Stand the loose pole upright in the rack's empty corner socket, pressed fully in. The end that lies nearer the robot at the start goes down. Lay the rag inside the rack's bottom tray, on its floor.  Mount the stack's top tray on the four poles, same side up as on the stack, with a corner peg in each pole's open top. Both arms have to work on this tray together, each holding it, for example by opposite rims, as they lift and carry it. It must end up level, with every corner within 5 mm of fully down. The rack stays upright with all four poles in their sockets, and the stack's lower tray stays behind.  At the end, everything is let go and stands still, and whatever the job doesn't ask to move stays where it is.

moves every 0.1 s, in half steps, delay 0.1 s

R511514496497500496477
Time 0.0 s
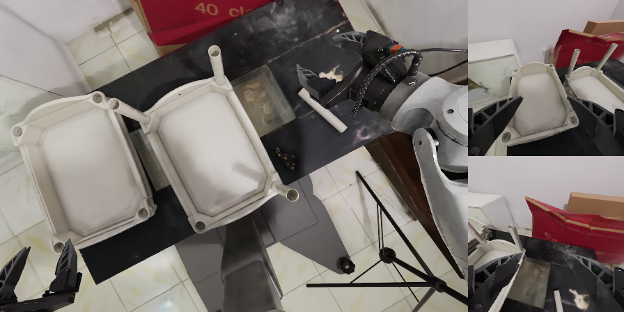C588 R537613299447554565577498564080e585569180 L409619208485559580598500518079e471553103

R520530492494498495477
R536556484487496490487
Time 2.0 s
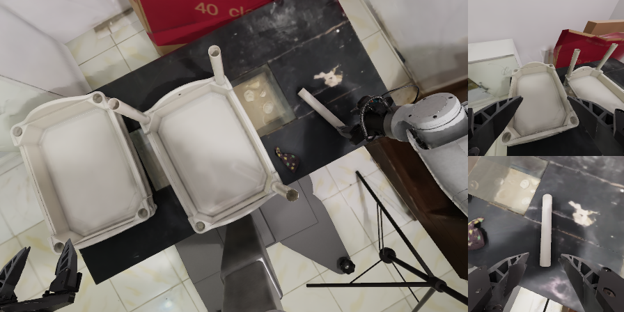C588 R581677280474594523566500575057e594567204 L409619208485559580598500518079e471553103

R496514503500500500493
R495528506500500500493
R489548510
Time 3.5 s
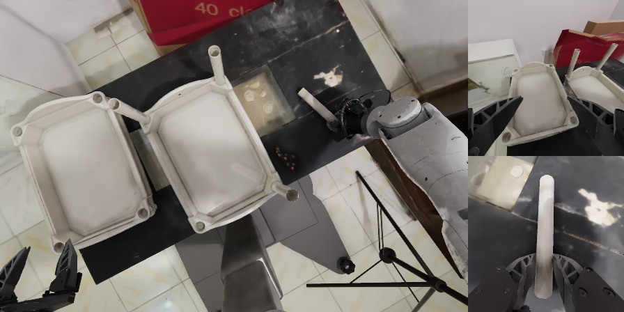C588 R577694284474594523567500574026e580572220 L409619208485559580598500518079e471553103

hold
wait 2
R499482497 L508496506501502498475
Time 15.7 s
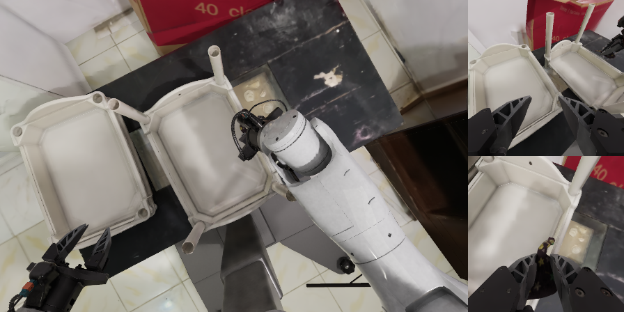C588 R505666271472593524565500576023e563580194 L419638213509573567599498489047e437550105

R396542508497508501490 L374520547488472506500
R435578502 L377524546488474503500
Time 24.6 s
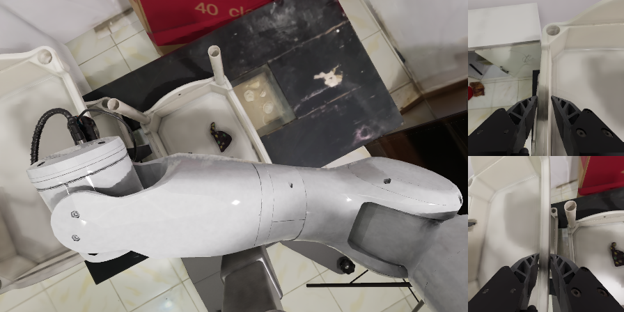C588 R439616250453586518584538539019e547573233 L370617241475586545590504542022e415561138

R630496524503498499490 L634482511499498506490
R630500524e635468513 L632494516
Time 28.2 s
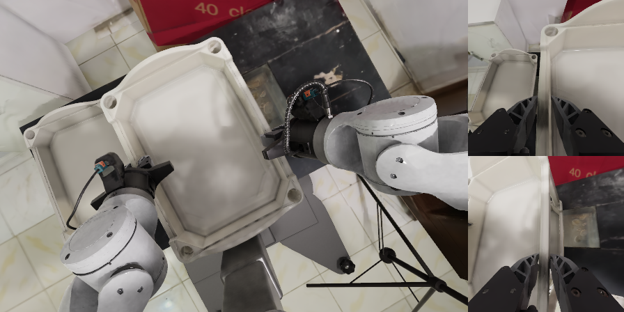C588 R516630262453586517582536545018e612536230 L447630249471585545588505546021e440577145

R498506499 L499508497
L499504497
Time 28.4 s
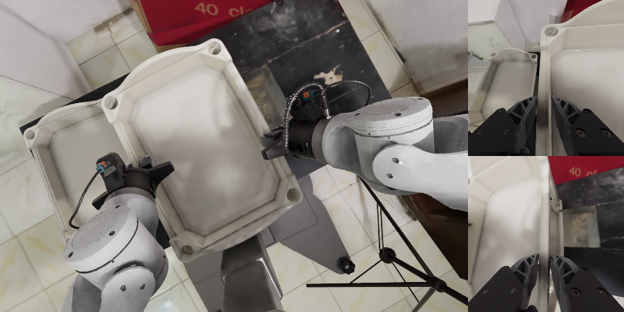C588 R516631262453586517582536545018e612537230 L447631249471585545588506546021e440577145

L499504497
L499504497
L500504496
L502504496
L501502498
hold
R500500500500500500523 L501502498500500500519
R500500500500500500523 L500500500500500500519
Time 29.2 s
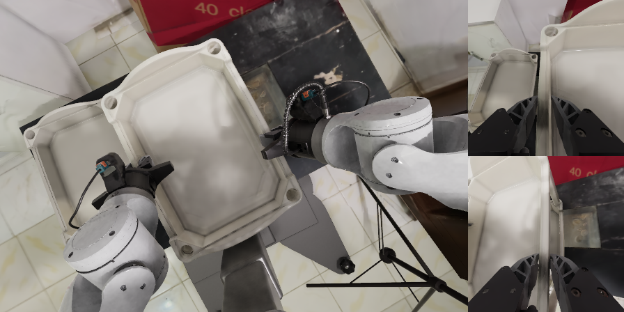C588 R515631262453586517582536545020e611537230 L447631249471585545588506546023e440577145

R510482498500500500526 L506482492500500500523
R521464497500500500511 L512464484500500500511
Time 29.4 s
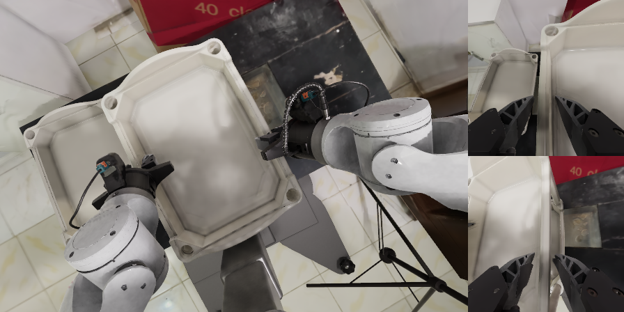C588 R515631262452586517582537544040e612536230 L447631249471585544588506546039e440577145

R533440496503500499536 L506442474501500498536
R539426492503500499532 L492424470501500498532
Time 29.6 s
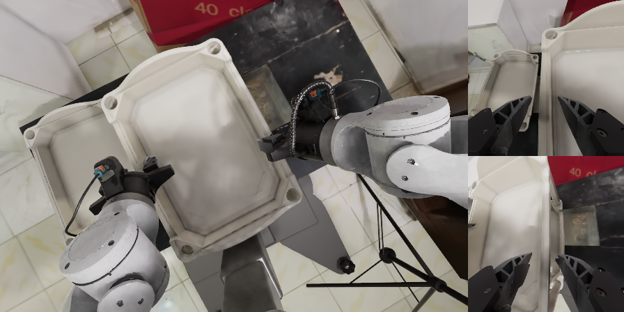C588 R518626261452586517582537544054e614529231 L448627247471585544588507546053e440577144

R535438492501498498518 L484434477503500499518
R527456495 L487452485e509498482
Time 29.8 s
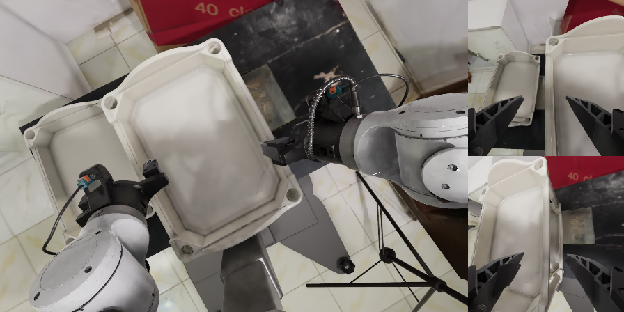C588 R521619260452586517582537544077e615519233 L447619244471585544589506546076e440576141

R513478500 L494476490e511500490
R505492503 L499492497
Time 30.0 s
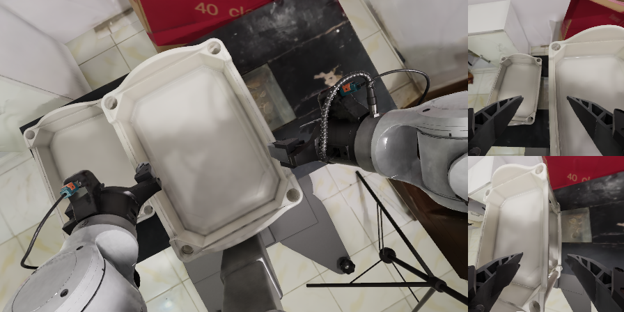C588 R523615259452586517582537544078e615512235 L445615242471584545589506546077e441576140

R501498503
hold
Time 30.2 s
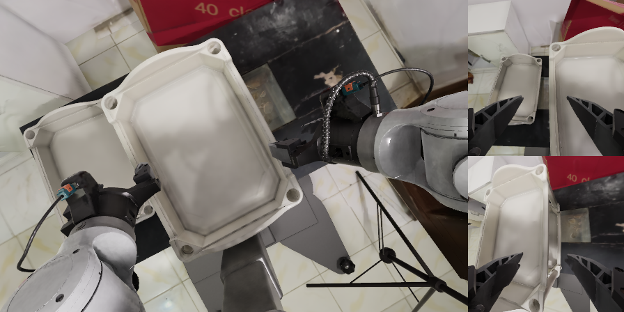C588 R524615259452586517582537544078e615511235 L445615242471584545589506546077e441576139

hold
hold
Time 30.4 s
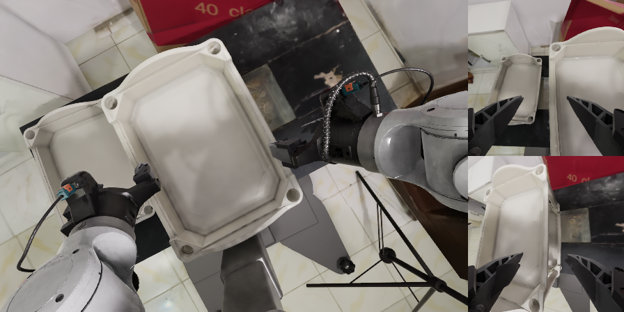C588 R524615259452586517582537544078e615511235 L445615242471584545589506546077e441576139

hold
hold
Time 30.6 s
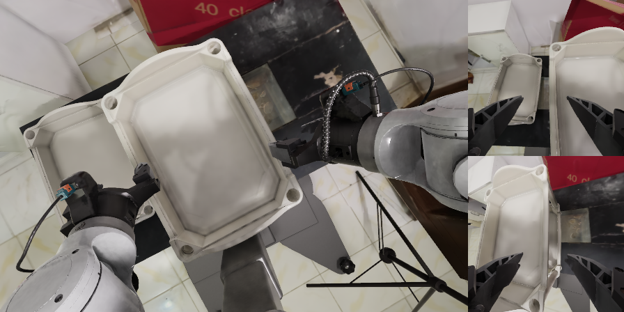C588 R523615259452586517582537545078e615511235 L445615242471585545589506546077e441576139

hold
hold
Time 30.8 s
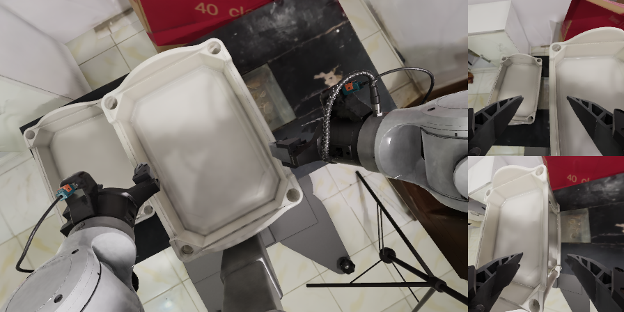C588 R524615260452586517582536545078e615511235 L445615242471585545589506546077e441576139

hold
hold
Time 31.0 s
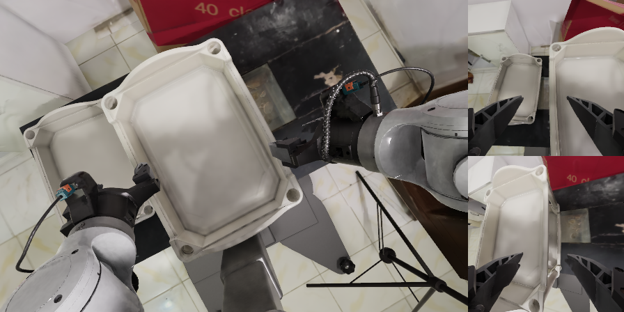C588 R524615260452586517582536545078e615511235 L445615242471585545589506546077e441576139

hold
hold
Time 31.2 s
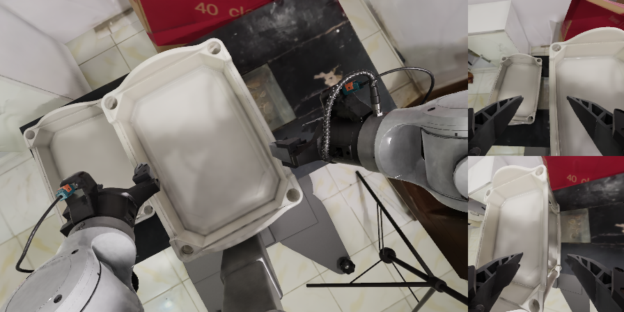C588 R524615260452586517582536545078e615511235 L445615242471585545589506546077e441576139

done
